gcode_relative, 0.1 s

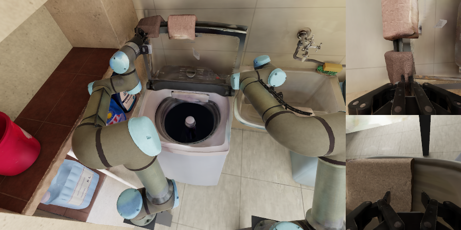R 634 -306 109, -30 -36 -88, -12 93 -34, 71. L 747 391 493, 97 0 -25, -25 0 -97, 10. Camera -52 -3 1047, 51 22 -83, 21 -97 -13

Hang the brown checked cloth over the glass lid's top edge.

T1 G91 G1 X0.0 Y0.0 Z0.0 A0.0 B0.0 C0.0 S70.3
T2 G91 G1 X0.7 Y0.1 Z-2.2 A0.1 B0.4 C0.0 S0.3
